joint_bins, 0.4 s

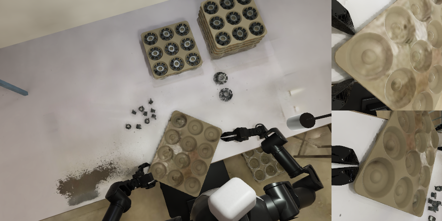R joints 16 -47 3 -108 -6 8 65, 320 -212 19, 13 73 -67, 98 -18 -1, 2. L joints -4 91 -50 -115 24 0 -32, 249 274 5, 5 -57 -82, -100 -6 -2, 92. Camera 334 166 1464, 18 -6 -98, -31 -95 0

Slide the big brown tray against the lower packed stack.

123 128 129 126 129 140 127 8 132 132 124 115 132 134 143 255
